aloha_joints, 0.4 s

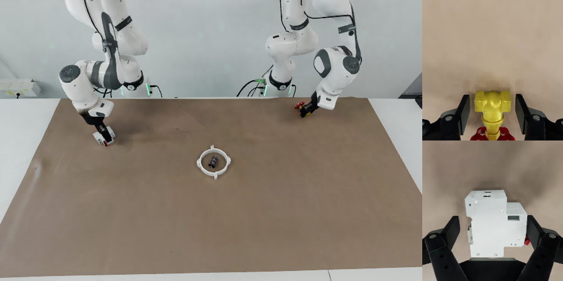R joints -6 -13 -3 -157 0 144 -134, 388 -463 25, -1 1 -100, 80 59 -1, 82. L joints 5 -27 9 -166 2 128 -13, 266 483 20, -18 -9 -98, 47 -88 -1, 55. Camera 1036 -32 885, -58 4 -82, 3 100 2
[0.096, -0.468, 0.153, -2.898, 0.039, 2.238, -0.232, 0.63, -0.103, -0.233, -0.052, -2.732, -0.001, 2.517, -2.344, 0.94]

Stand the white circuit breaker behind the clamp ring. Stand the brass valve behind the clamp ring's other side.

[0.091, -0.464, 0.160, -2.902, 0.028, 2.243, -0.223, 0.12, -0.096, -0.222, -0.054, -2.743, 0.001, 2.550, -2.340, 0.44]
